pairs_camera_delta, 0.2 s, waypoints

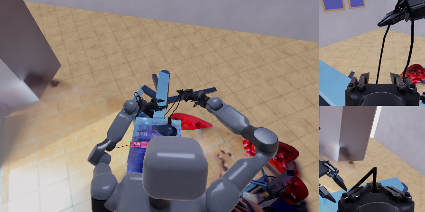R 127 -104 1317, -67 -32 67, 60 -77 23, 5. L 45 -18 1375, 80 -12 59, 48 73 -49, 52. Camera 1193, 0 -56 -83

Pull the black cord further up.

R: position x=+0 y=+0 z=+0 rotation rx=+0.0 ry=+0.0 rz=+0.0 grip=-5 | L: position x=+16 y=-2 z=+10 rotation rx=+0.0 ry=+0.1 rz=+0.0 grip=-2
